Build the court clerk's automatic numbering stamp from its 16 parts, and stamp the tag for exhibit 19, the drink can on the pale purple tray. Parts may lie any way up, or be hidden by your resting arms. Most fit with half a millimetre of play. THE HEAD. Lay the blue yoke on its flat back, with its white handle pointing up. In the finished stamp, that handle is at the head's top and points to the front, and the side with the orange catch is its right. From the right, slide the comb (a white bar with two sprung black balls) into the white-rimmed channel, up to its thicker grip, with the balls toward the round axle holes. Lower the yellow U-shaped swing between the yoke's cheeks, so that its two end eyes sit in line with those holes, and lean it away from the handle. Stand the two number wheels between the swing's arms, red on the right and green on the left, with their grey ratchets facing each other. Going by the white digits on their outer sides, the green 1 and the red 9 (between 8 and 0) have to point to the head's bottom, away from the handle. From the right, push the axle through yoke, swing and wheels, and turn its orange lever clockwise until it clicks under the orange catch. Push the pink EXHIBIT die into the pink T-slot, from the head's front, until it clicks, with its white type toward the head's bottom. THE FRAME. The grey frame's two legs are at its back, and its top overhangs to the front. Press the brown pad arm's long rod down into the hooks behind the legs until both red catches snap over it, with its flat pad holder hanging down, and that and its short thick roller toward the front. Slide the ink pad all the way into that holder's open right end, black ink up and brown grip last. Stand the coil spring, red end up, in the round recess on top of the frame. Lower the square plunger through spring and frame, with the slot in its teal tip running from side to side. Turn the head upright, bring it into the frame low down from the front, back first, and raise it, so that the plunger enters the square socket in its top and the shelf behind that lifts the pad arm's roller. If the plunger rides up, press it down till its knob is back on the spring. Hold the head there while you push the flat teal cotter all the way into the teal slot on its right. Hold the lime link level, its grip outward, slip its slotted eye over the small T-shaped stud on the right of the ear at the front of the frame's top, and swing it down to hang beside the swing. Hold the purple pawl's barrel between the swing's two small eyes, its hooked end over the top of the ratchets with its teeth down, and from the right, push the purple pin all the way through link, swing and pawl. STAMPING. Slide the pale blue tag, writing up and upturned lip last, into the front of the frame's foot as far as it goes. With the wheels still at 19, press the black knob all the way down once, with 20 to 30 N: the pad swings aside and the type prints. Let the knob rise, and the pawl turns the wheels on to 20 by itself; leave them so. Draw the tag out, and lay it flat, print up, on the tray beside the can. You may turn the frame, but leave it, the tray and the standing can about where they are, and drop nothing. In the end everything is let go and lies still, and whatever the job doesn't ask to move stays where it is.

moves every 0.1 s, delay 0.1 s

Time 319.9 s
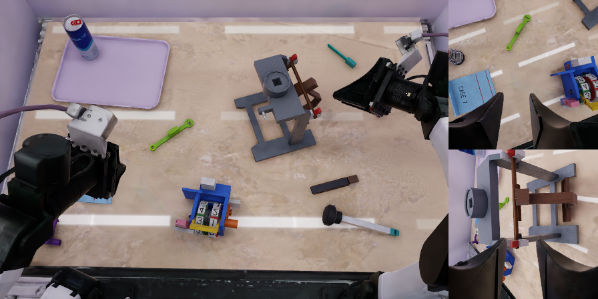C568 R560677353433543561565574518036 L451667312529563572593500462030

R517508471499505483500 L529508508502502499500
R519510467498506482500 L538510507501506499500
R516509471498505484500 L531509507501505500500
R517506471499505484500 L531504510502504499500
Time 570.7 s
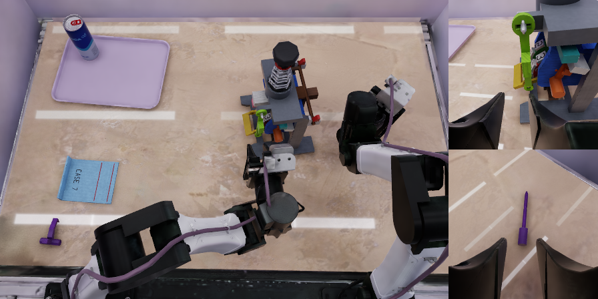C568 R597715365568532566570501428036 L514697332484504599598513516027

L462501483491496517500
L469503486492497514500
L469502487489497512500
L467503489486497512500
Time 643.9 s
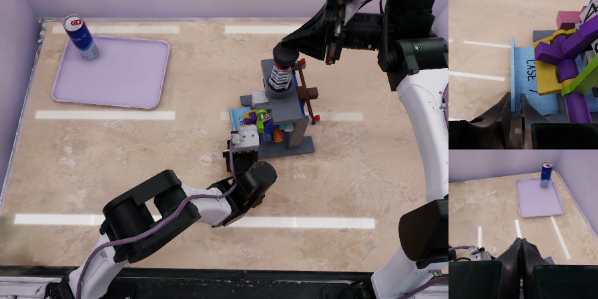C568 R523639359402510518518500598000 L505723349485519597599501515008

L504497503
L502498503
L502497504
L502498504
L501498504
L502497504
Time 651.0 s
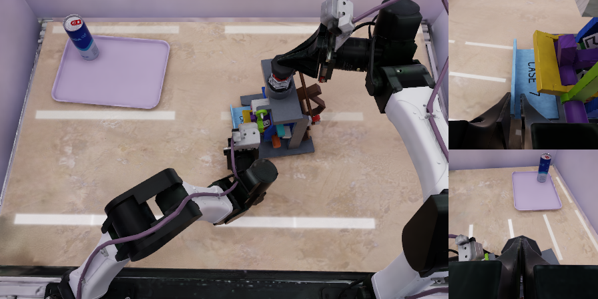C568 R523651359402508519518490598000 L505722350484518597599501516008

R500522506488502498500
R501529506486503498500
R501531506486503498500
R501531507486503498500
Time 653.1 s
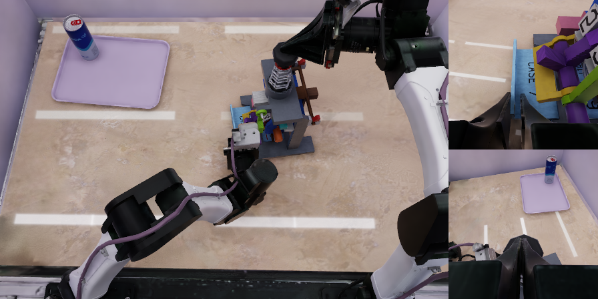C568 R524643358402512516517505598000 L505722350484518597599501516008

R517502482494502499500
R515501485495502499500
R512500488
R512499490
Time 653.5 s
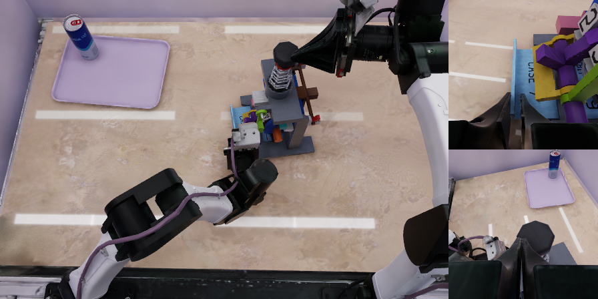C568 R529644353402513517518511598000 L505722350484518597599501516008

R511496492501501500500
R509490492504501500500
R508486491505500500500
R508483491506500500500
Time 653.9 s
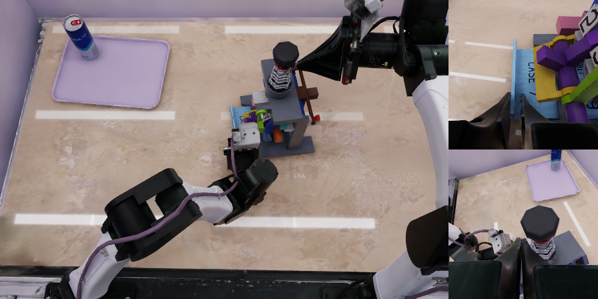C568 R531646351403515518520516597000 L505722350484518597599501516008

R507484493507500500500
R506483496507500501500
R503483497508499501500
R502484497507499501500
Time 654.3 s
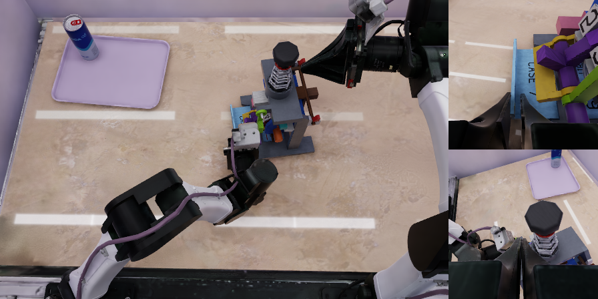C568 R533646350403516519521516596000 L505722350484518597599501516008

R502485498507499501500
R502485498507499501500
R501485499506499501500
R501487499506499501500
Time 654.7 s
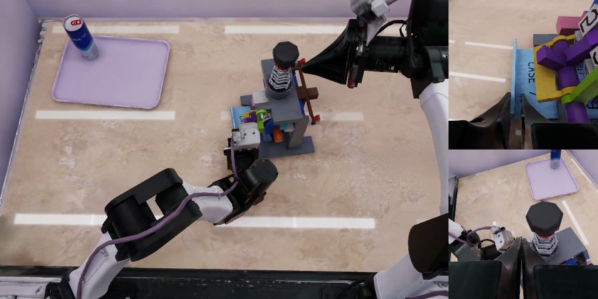C568 R533645350403515519521514597000 L505722350484518597599501516008

R500490500504499501500
R500494500
R500497501
R500499502
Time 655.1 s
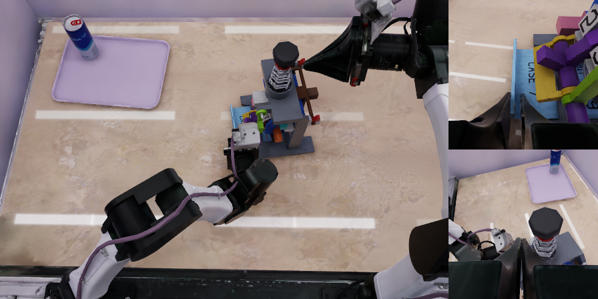C568 R533642349403514518520511597000 L505722350484518597599501516008

R500501502
R500501502
R500501502
R500501502
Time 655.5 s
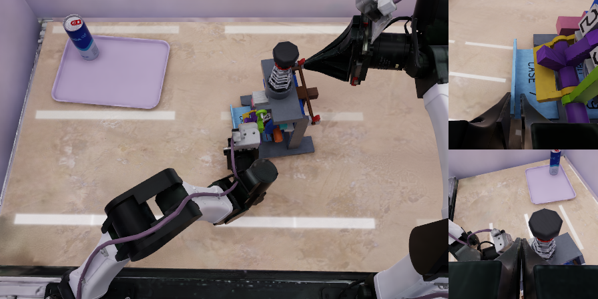C568 R533642349403514518520510598000 L505722350484518597599501516008

R500502501
R500502501
R500502501
R500502501
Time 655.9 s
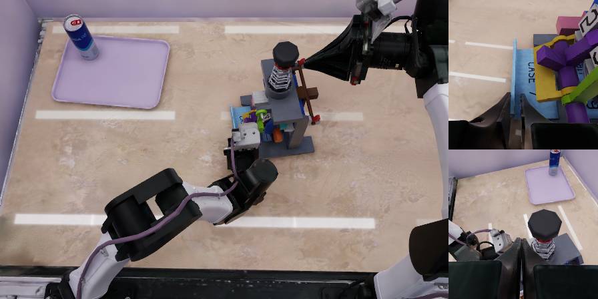C568 R533641349403514518520509598000 L505722350484518597599501516008

R500502501
R506504499498505498514 L492500499500502499500
R511506497497510497507 L484499498499504499500
R517508495496515495505 L475503495496504500500
R520508494496518494500 L467506494493502502500
R524508490496521493500 L459506496491498503500
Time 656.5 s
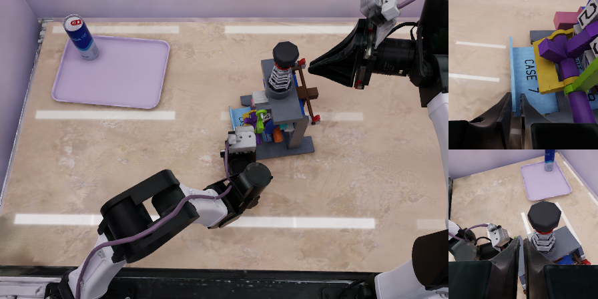C568 R537642347405516527528510595005 L505722348493520598600496508008

R529513487494524492500 L453509496489495504500
R528518486491523493507 L446513495484493505500
R525517487490521494507 L442516494481492507500
R521520489489518495505 L440518491478493507500
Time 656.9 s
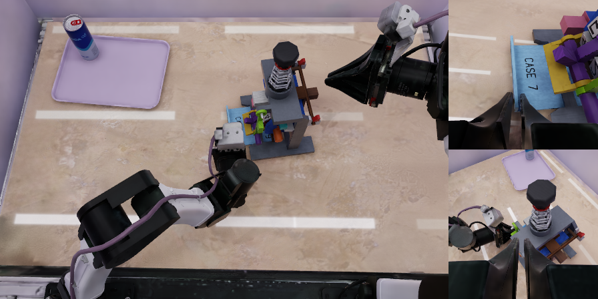C568 R544642341413523544547510588011 L500720347497528596599490506008

R520524489487517495500 L439522489476493508500
R525526484486520494500 L438523487476493510500
R530526480486523493500 L437524487476494511500
R535525475487526492508 L450521490483494512500
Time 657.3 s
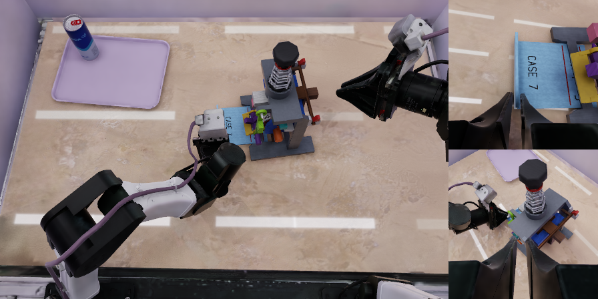C568 R550646337422530555560513579012 L491718348498543590599488508008

R537524474488528492508 L463518493489494512500
R537526475487528492510 L471517493493494512500
R538529476486529492505 L473516494494494512500
R539530477486529492508 L474514496495494511500
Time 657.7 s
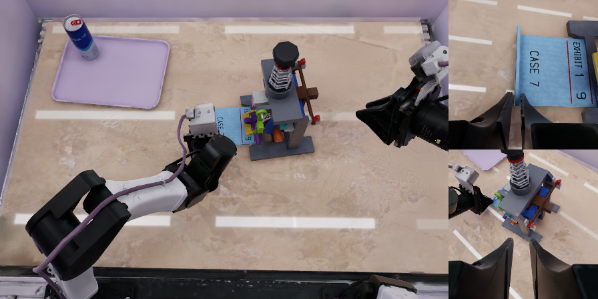C568 R560647328440537570578510561023 L488720347497548587599490509008

R540531476485529492505 L474513497496494511500
R540530475486529492508 L474512498496494510500
R540529474486529493505 L474511498497493510500
R538530475486528493507 L475510498497494510500
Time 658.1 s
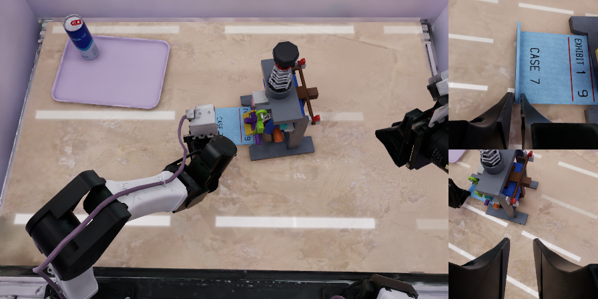C568 R570650320462546580592507539032 L487721346496550587599492509008

R535528477487526494500 L479508498498494508500
R531526481488522495500 L483507500499495506500
R523523488490517497500 L488505500499497504500
R521521490491514497505 L494504500499499503500
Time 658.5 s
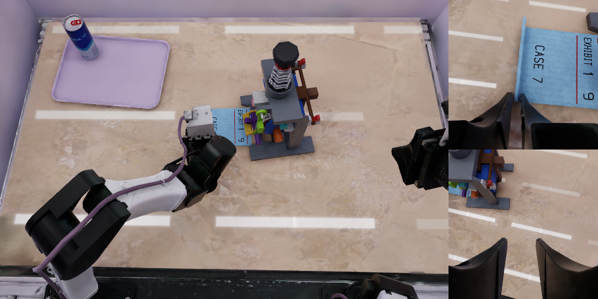C568 R578653314481552583598503520035 L483721346489550586599498514008

R518519492492513497505 L498504499
R518517492493512497500 L500504499
R517516492494511498500 L501503499
R516515493494511498500
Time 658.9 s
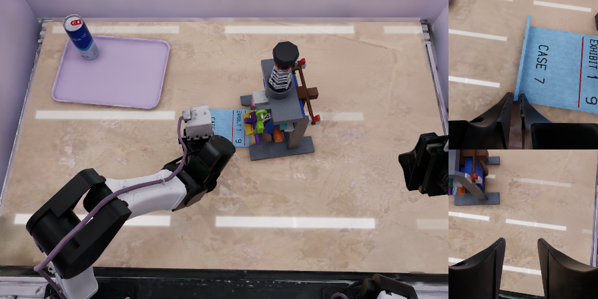C568 R581654311489554583599501513039 L482722346487551585599500515008

R515516493494510498500
R512515495494508499500
R508514497495505499500
R504512499496502500500
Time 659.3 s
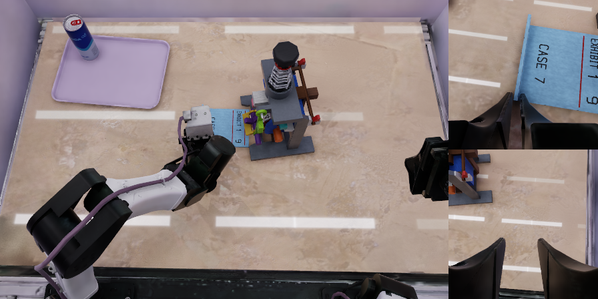C568 R583655310494555583600499508039 L482723346487551585599500515008

R503512500496502500500
R503512500496502500500
R503512500496502500500
R503512500496502500500
R503512500496502500500
R503510500497502500500
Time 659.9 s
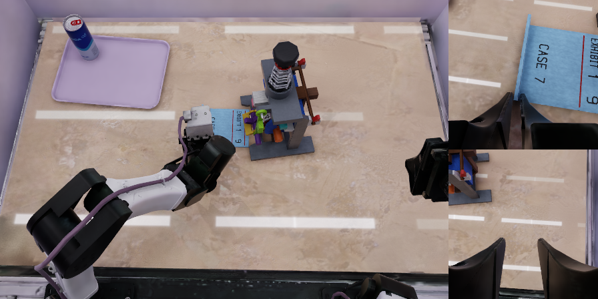C568 R583656310494556582600500507039 L482723346487551585599500515008

R503506501
R502503501
R502501501
hold
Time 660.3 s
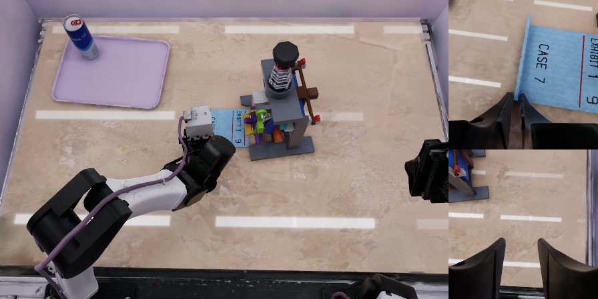C568 R584658309496558581600499506039 L482723346487551585599500515008

hold
hold
L500500500500500499511
L500500500500500500510
L499500500500500500508
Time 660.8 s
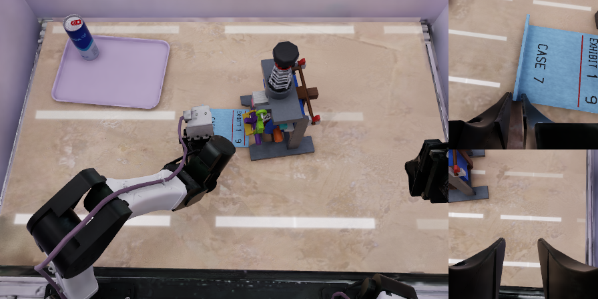C568 R584658309496558581600499506039 L482722346488551585599500514017

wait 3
L497501499
L495501498500501499500
L497500501500505499500
L500497505500509499500
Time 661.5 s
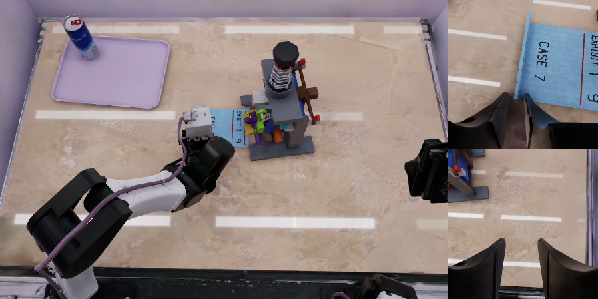C568 R584658309496558581600499506039 L482723346489550586599499513018

L500497505499509500500
L501496505498510501500
L501496504498511501500
L501497505498510501500
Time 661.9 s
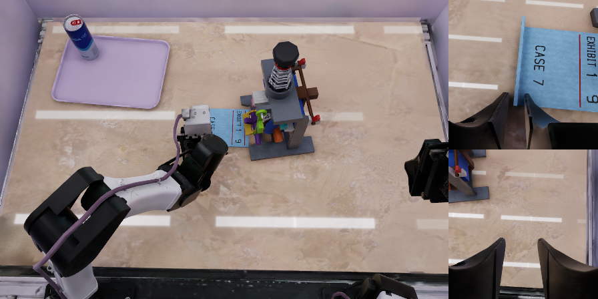C568 R584658310495558582600500506039 L482723348496551586600499505018

L502497506498509502500
L502497504498506502500
L502497502498504501500
L501497502499503501500
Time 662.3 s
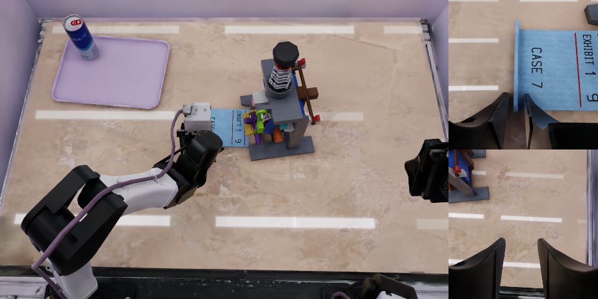C568 R584658310495558582600500506039 L482723349500552586600500500018

L501497502
L500497502
L500497502
L500497501
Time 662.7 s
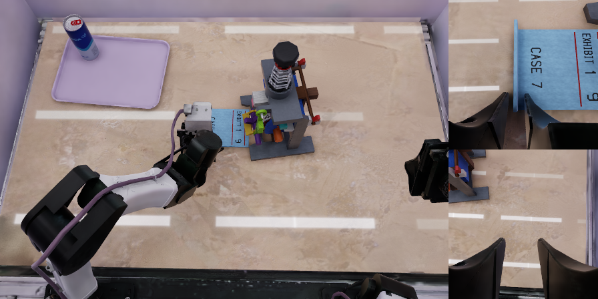C568 R584658310495558582600500506039 L482723349501552585600501498018

L500497501
L500497501
L500497501
L501497500
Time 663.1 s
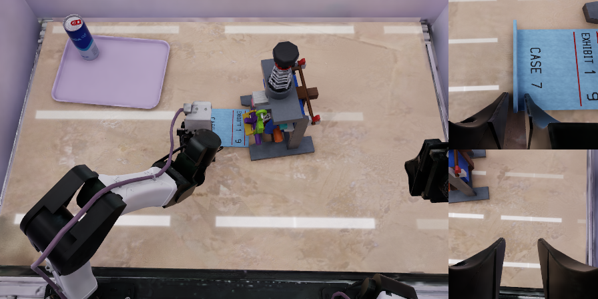C568 R584658310495558582600500506039 L482723349502553585600501497018

L501498500
L501498500
L501498500
L501498500
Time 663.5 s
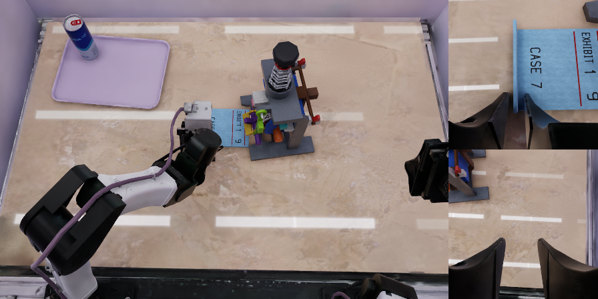C568 R584658310495558582600500506039 L482723349502553585600501497018

L501498500500500499483
L501498501500500499483
L501498501501500499490
L501498501
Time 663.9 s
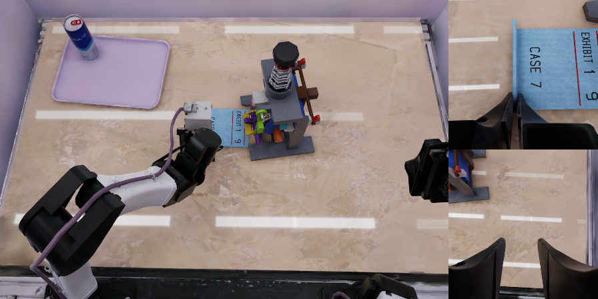C568 R584658310495558582600500506039 L482723349502553585600501497003

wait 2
L498496501
L496494501501502499498
L489494501
L482494500500502500498
L474495496498501502498
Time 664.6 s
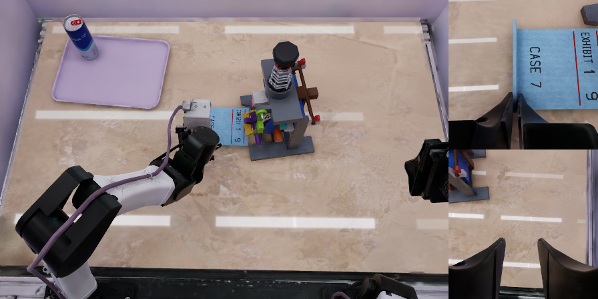C568 R584658310495558582600500506039 L480721350503553585600500496004

L473496493497501503498
L480498492497501503498
L480489495499500501498
L480480498501499500498
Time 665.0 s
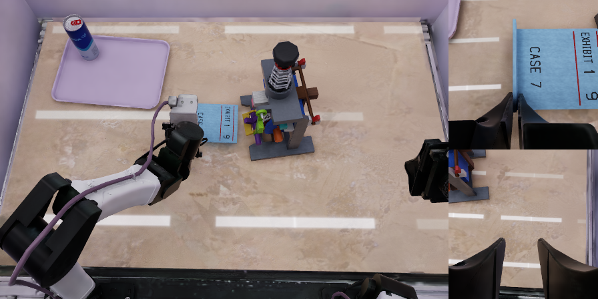C568 R584658310495558582600500506039 L474717350502553584600501497004

L482484498
L488491498
L494504495
L496512494497501502498
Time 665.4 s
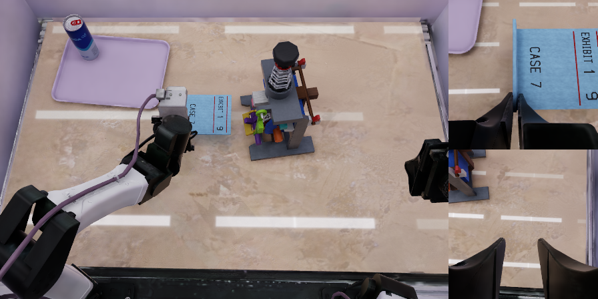C568 R584658310495558582600500506039 L471710351502551586600499498004

L496512494497501502498
L497512495498501502498
L497510496
L498507498
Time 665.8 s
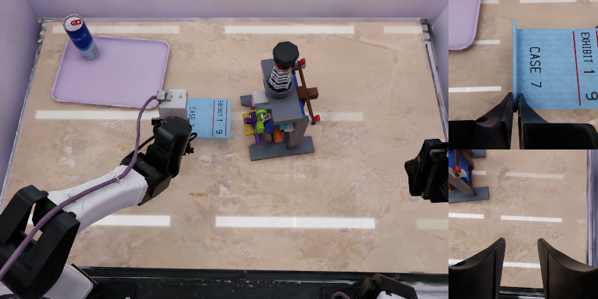C568 R584658310495558582600500506039 L470712350502553585600501497004

L500503501
L500501502
L501500502
L500501502
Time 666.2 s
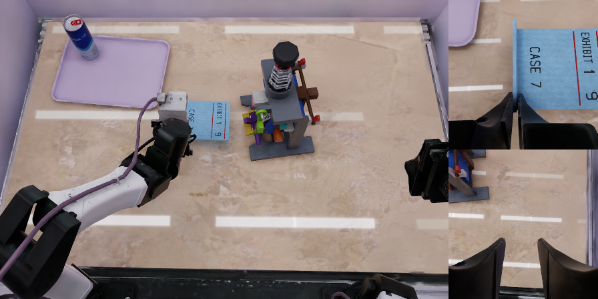C568 R584658310495558582600500506039 L470713349502553585600501497004

hold
L500502500
hold
hold
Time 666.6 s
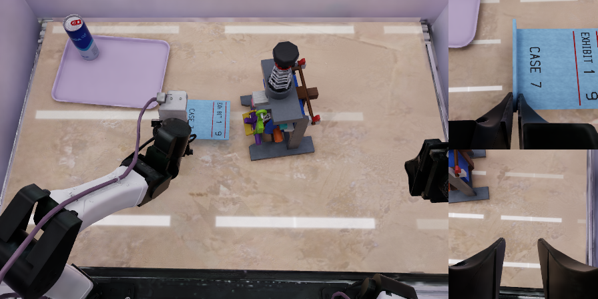C568 R584658310495558582600500506039 L470713350502552585600501497004

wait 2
L493496510501500499498
L486493520
L480489529503500499498
L481485535504501498498
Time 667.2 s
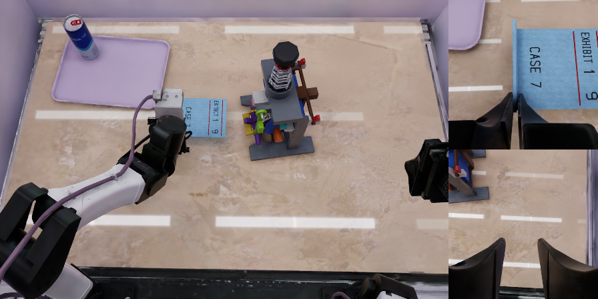C568 R584658310495558582600500506039 L464714353500553585600501499004

L482480537505502498498
L481477540506502498498
L476477540506501498498
L484481531505502499498
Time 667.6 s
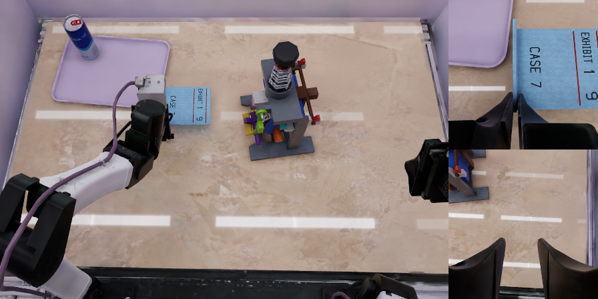C568 R584658310495558582600500506039 L455712362498552585600501502004

L482485528503502499498
L480488527501502500498
L473489530499501500498
L467489533
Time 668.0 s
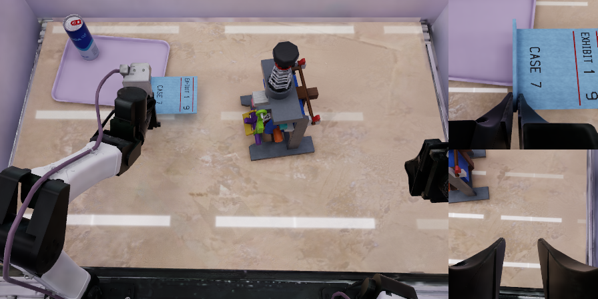C568 R584658310495558582600500506039 L446712369496552585600501504004

L467489532499500500498
L470489532
L483489524
L482488525501502499498
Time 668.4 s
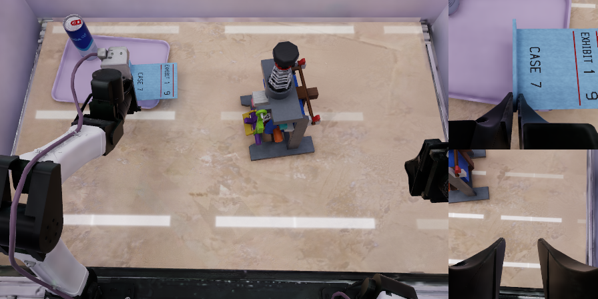C568 R584658310495558582600500506039 L434711378493554584600502507004

L480487526501501499498
L474486532
L478487526
L479487524502500500498
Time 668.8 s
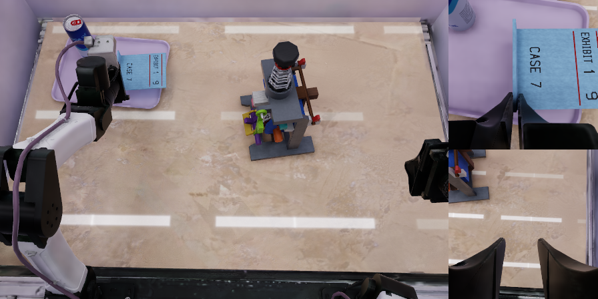C568 R584658310495558582600500506039 L427711384492553584600501508004

L482486523502500499498
L480484527503499499498
L479483528503499499498
L481484522
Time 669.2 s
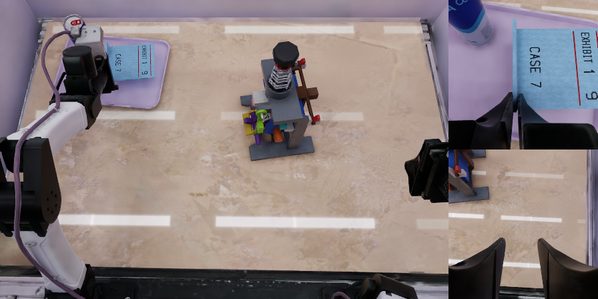C568 R584658310495558582600500506039 L418709391490552585599501512004

L491493513
L501501505
L505505502
L505504502
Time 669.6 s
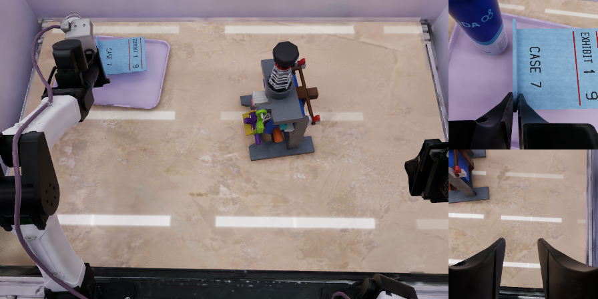C568 R584658310495558582600500506039 L415709393488552585599501513004

L505506500
L505506499500502499498
L505507499
L505507499499502499498
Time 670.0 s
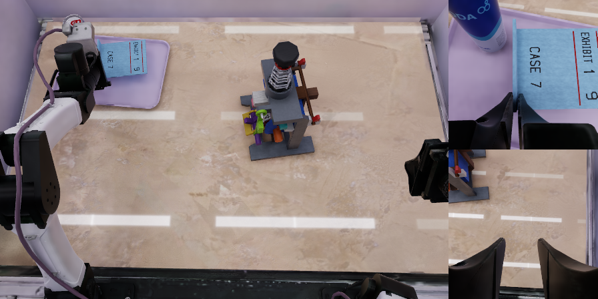C568 R584658310495558582600500506039 L415712392489553584599501513004

L505508499
L504506499499501499498
L504504500
L504501501
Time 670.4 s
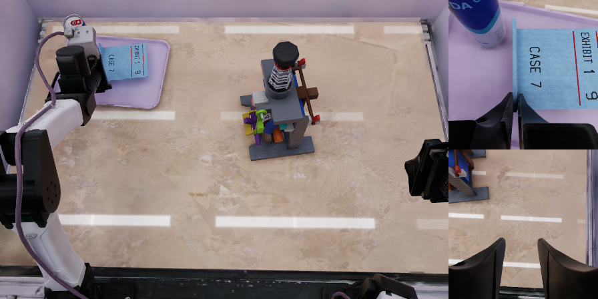C568 R584658310495558582600500506039 L415714391489554584599501513004

L504500501
L504500502
L504500502
L504500501
L503498501
